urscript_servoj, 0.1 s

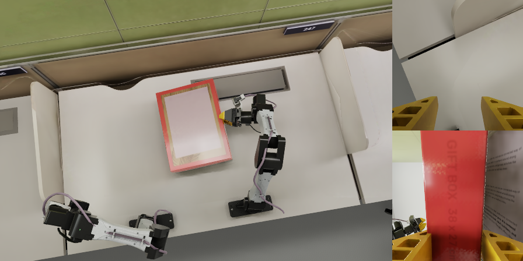R joints -15 125 85 -59 -79 -10, 411 -168 134, 22 96 -18, -2 -18 -98, 41. L joints 65 69 83 -75 0 0, 111 472 287, 20 44 -87, 91 -42 0, 39. Camera 81 10 1431, 22 -4 -98, -18 -98 0
servoj([-0.2536, 2.1792, 1.4825, -1.0230, -1.3735, -0.1701]) # right
rq_move(145) # right
servoj([1.1386, 1.2043, 1.4475, -1.3088, 0.0054, 0.0053]) # left
rq_move(149) # left

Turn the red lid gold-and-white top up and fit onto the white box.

servoj([-0.2509, 2.1792, 1.4640, -0.9892, -1.3409, -0.1791]) # right
rq_move(255) # right
rq_move(147) # left
